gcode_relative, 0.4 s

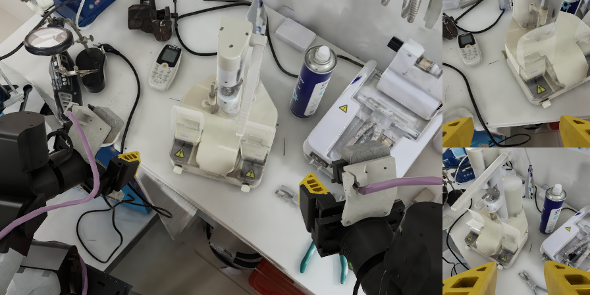R 252 -101 326, 70 55 -46, 62 -79 -1, 36. L 229 221 175, 78 -24 -58, -29 -96 0, 66. Camera 46 -47 831, 35 15 -92, 41 -91 0

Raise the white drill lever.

T1 G91 G1 X-1.5 Y-0.2 Z2.1
T2 G91 G1 X0.0 Y0.0 Z0.0 A0.0 B0.0 C0.0 S66.3
